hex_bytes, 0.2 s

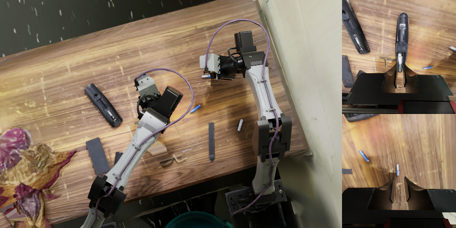R 160 1372 332, -67 74 4, -4 -8 100, 26. L -53 1355 198, -20 86 47, 90 -3 44, 13. Camera 1438, 0 99 13, 100 0 0

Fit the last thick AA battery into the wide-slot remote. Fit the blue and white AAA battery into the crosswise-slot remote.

7F97FF8087FE8007FBB378027FA7FF800800800FFF
